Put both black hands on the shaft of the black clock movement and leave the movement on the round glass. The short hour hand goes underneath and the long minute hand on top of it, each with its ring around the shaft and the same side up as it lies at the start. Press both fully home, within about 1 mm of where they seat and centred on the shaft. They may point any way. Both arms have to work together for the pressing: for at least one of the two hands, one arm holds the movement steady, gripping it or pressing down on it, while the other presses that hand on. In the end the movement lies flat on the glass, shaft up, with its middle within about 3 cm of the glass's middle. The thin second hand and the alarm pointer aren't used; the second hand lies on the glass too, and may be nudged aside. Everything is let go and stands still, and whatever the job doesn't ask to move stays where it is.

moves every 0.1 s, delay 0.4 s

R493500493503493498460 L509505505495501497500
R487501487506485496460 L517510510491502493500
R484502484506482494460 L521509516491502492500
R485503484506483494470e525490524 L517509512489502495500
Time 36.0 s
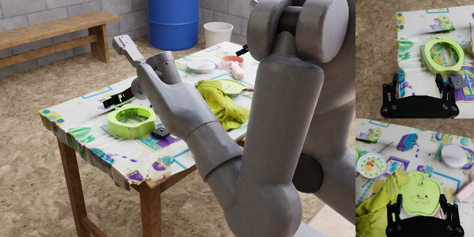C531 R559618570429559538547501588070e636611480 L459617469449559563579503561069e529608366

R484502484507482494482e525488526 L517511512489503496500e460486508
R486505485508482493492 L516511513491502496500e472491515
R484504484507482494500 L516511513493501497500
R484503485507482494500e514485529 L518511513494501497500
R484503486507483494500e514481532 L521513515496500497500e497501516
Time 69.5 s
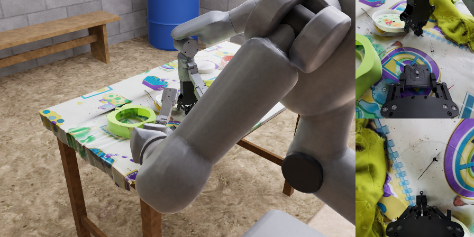C531 R510665532505600500409504459002e576563516 L499659497522545587597501476047e498593370

L501503498
L501503498
L501503498
R501499499 L501503498
R501496499 L501503498
R501495499 L501503498
R499495500 L501503498
R494483489500499501500 L501503497
R489472479499497502500 L501503497
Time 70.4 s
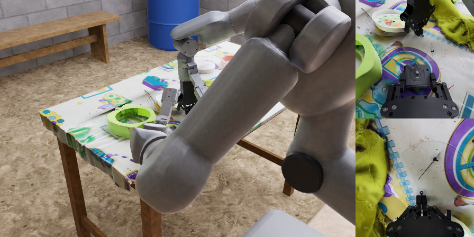C531 R511665531506600500409505460003e576562516 L499659497522545587597501476047e498593370

R484473473499496503500 L501503498
R484480472499496502500 L501503498
R487487477499497501500 L501503498
R485490475499496502500 L501503498
R485492473499496502500 L501503498
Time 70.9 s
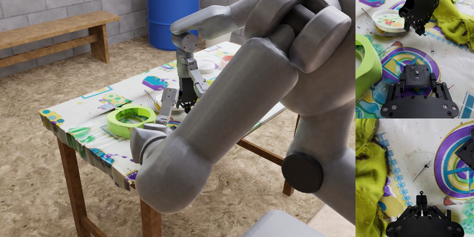C531 R509659525505600499410504457003e577559519 L499659497522545587597501476047e498593370

R486493474499497501500 L501503498
R488496478499497501500 L501503498
R489499482 L501503498
R491500484500498501500 L501503498
R492500487 L501503498
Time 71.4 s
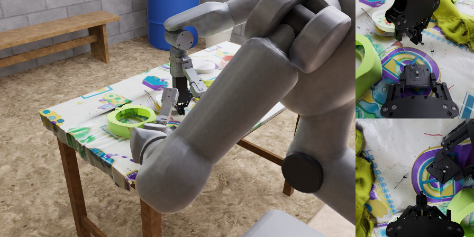C531 R503654513504600497412502452003e574556517 L499659497522545587597501476047e498593370

R493500490500499501500 L501503498
R494500492 L501503498
R495499495 L501503498
R497501497e497496498 L501503498
R498504499e498497498 L501503498
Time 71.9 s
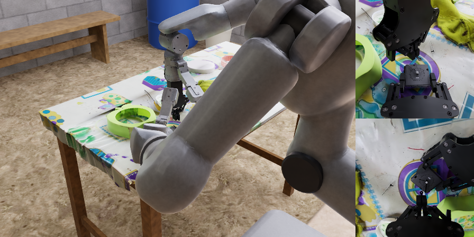C531 R499654504503600497414501449003e570557512 L499659497522545587597501476047e498593370

R498504502 L501503498
R498504501 L501503498
R499503500 L501503497
L501503497
L501503498
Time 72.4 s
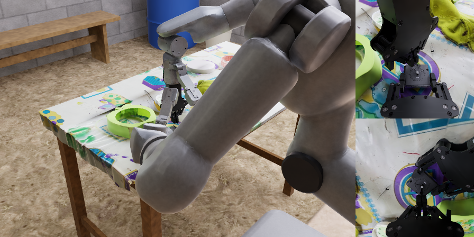C531 R498655502503600497414501449003e569557510 L499659497522545587597501476047e498593370

L501503498
L501503498
L501503498
L501503498
L501503498
L501503498
L501503498
R500502500 L501503498
R500503500 L501503498
R500505500 L501503498
R501507500 L501503498
R501507499 L501503498
R501507500 L501503498
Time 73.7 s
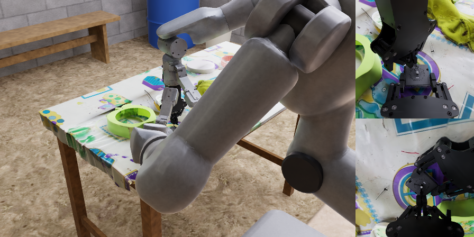C531 R498656503502600497414500449003e569558510 L499659497522545587597501476047e498593370

R501506500 L501503498
R501506501 L501503498
R501505501 L501503498
R501505501 L501503498
R501504501 L501503498
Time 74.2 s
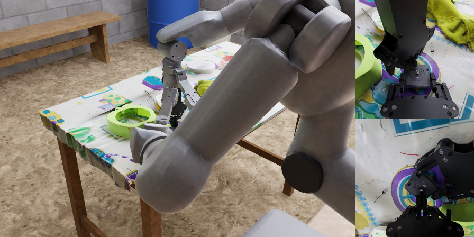C531 R498659502502600497414500449003e568559508 L499659497522545587597501476047e498593370

R501503501 L501503498
R501503501 L501503498
R501503501 L501503498
R501502501 L501503498
R501502501 L501503498
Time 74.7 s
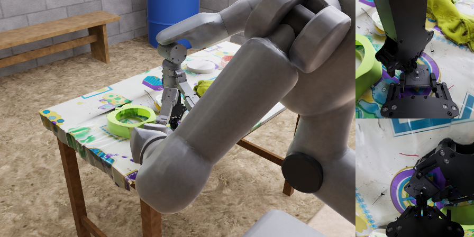C531 R498660502502600497414500449003e568560507 L499659497522545587597501476047e498593370

R501502501 L501503498
R501502501 L501503498
R501501501500500500514 L501503498
R501499501500500500508 L501503498
R502494501500500500505 L501503498
R502490502 L501503498
R500481502 L501503498
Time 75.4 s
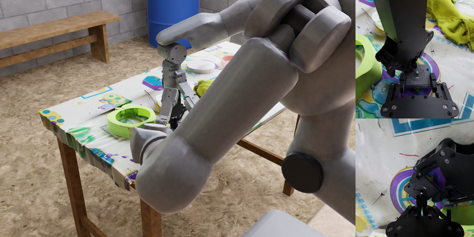C531 R498661502502600497414500449004e568560508 L499659497522545587597501476047e498593370

R500475501 L501503498
R499482501 L501503498
R500493501 L501503498
L501503498
L501503498
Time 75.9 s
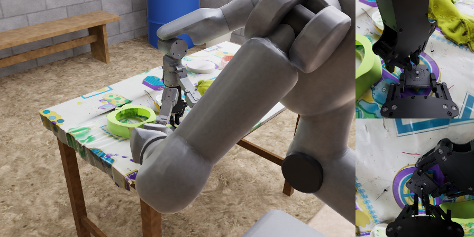C531 R498655502502600497414500448011e569557510 L499659497522545587597501476047e498593370

L501503498
L501503498
L501503498
L501503498
L501503498
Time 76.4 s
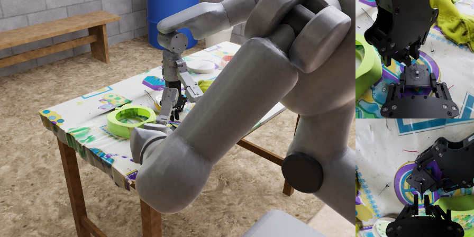C531 R498652503502600497414500448011e570555512 L499659497522545587597501476047e498593370

R507490508499500499540 L501500498
R515479515498500499540 L500498499
R515477519498500499540 L500496500
R517481521498500499528 L502493509501498499490
R520483522498500499516 L505490517501497499490
R520485523498501499507 L507488521502497499490
R520487522498501499500e516481516 L507487524503498499490
R522488524498500499500e517480515 L507490525503497499490
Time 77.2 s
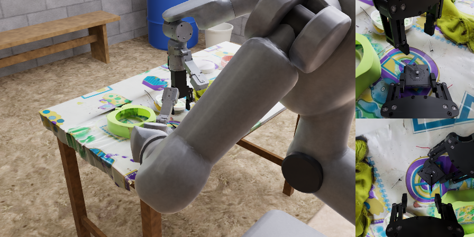C531 R503646508504600494414500448057e574550519 L499659497521546586597500476047e498593370

R521489526499500499500 L506492524503497500490
R522491525498501499500 L508494523502497500490
R524492525498500498500 L507496525502497499490
R523492524498500498500e514484509 L508495524503498499490
R522493523e513482507 L507497523502497499490
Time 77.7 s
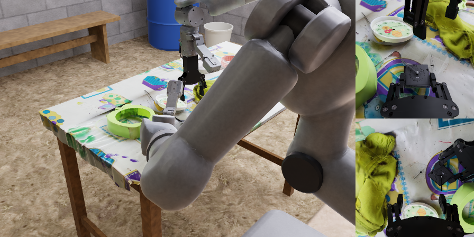C531 R514639518506599490414500449068e583543527 L503657506518545587598499481047e500596375

R523492527499500499500 L507499523502497499490
R523493525498501498500 L507500522502497499490
R519495521 L503499514
R515496517499501499500 L501497507
R513497514e504488501 L498497504
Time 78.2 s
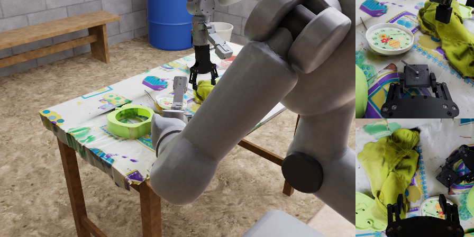C531 R525635529508599486414500449068e591537532 L506658516514544589599498486047e503600383

R511498512e500486499 L499496504
R508497511500500499500 L499497503
R506498507 L499497502
R506500507 L499497502
R506500506 L499497502
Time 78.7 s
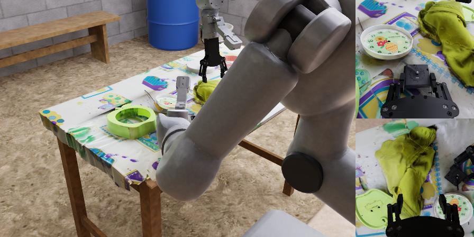C531 R533632538509598483413500450068e597534535 L508660520512543589599497488047e505602387

R505500505 L499497502
R503500503 L499499502
Re497496498 L499501502
Re496496498 L499502502
L499502501
